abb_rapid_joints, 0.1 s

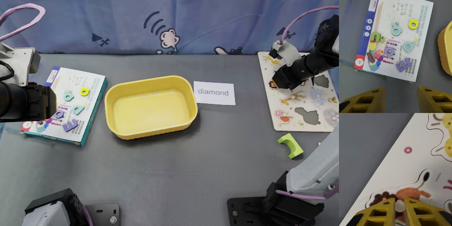R joints -24 113 70 -37 -17 -57, 372 -343 18, 28 20 -94, 56 -83 0, 8. L joints 17 58 57 -66 7 15, 216 276 187, 42 0 -91, 1 -100 1, 32. Camera -25 33 625, 44 -5 -90, -5 -100 3
T_ROB_R: MoveAbsJ [-24.1,112.9,70.4,-37.0,-17.0,-56.7], vmax, fine, tool0;
T_ROB_R: g_MoveTo 8.3;
T_ROB_L: MoveAbsJ [17.4,57.8,57.4,-65.8,7.2,15.2], vmax, fine, tool0;
T_ROB_L: g_MoveTo 32.1;

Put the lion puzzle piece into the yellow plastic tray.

T_ROB_R: MoveAbsJ [-24.0,111.6,71.7,-39.7,-16.9,-56.6], vmax, fine, tool0;
T_ROB_R: g_MoveTo 0.0;
T_ROB_L: g_MoveTo 32.7;
